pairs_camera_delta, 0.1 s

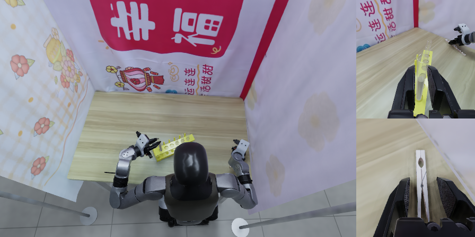R 349 172 1186, 39 -23 89, 86 44 -26, 36. L -95 107 1005, 77 -35 54, 61 67 -43, 14. Camera 1137, -1 -50 -87

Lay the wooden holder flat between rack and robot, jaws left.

R: position x=-1 y=+3 z=+12 rotation rx=+0.2 ry=+0.1 rz=-0.4 grip=+1 | L: position x=+0 y=+12 z=+22 rotation rx=+0.4 ry=-0.3 rz=+0.8 grip=-14
